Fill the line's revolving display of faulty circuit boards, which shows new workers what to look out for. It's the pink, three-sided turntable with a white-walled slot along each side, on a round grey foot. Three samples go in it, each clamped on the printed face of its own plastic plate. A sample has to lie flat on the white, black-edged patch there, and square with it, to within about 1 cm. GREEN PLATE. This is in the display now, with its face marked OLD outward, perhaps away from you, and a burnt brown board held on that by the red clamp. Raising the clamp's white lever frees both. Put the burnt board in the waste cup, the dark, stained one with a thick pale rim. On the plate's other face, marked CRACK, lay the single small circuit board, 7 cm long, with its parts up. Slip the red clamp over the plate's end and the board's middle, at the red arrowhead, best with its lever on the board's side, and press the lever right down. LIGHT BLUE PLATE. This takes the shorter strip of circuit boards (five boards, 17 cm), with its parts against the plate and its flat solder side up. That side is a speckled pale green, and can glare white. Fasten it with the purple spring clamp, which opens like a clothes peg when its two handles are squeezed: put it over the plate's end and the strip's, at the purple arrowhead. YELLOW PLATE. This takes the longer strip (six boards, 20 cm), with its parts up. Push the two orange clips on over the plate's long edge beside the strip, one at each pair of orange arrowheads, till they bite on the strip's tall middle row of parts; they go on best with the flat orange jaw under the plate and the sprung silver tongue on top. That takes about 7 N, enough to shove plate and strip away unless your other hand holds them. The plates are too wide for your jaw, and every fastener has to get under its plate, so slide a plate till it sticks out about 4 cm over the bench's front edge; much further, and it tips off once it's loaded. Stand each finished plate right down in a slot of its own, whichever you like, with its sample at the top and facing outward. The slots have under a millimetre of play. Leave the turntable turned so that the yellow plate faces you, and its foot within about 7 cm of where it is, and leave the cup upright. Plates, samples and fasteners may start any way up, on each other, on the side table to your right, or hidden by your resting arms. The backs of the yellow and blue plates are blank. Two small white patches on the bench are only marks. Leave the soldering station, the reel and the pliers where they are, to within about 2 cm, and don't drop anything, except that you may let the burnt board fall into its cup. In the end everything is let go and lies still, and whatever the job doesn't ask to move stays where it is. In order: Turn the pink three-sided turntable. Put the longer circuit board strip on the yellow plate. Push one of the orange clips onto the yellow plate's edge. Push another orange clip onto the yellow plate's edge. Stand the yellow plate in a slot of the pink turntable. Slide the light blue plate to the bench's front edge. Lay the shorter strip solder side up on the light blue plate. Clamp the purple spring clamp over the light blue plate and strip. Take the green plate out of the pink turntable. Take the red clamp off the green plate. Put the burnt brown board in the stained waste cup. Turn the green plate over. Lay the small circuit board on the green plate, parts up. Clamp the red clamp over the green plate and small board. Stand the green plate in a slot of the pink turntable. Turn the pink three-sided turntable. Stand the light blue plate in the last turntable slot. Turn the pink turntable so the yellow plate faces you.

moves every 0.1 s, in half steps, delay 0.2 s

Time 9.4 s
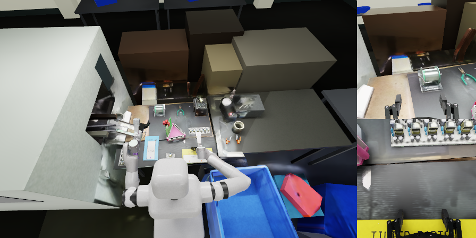C557 R535829386498586551600500504069e599768302 L423768420509526596600501491070e413794291

R522512465498496498500
R513510477
R514508475
R511506477
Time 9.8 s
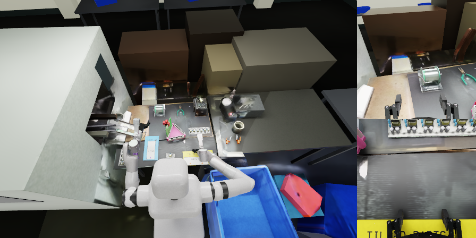C557 R537829381497586551600500506069e602765299 L423768420509526596600501491070e413794291

R509508479
R509506481
R509504483496498498500
R507504486
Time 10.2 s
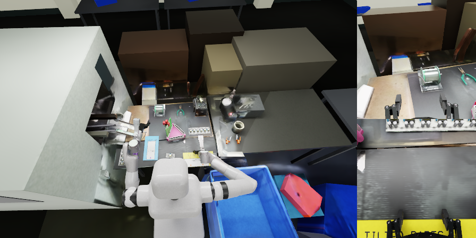C557 R539829378497586551600500506069e604763297 L423768420509526596600501491070e413794291

R504502492
R504502494
R504504494
R500500500
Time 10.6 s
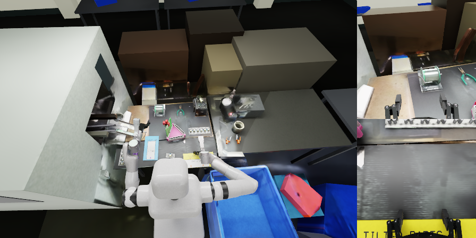C557 R539829377497587550600499507069e605762297 L423768420509526596600501491070e413794291

hold
hold
hold
hold
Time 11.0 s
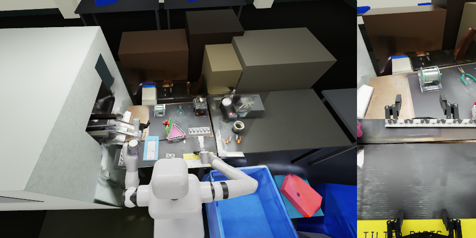C557 R539829377498587550600499507069e604762297 L423768420509526596600501491070e413794291

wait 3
R499492512
R498484524
R499458522
R499436514
R503448552506500502500
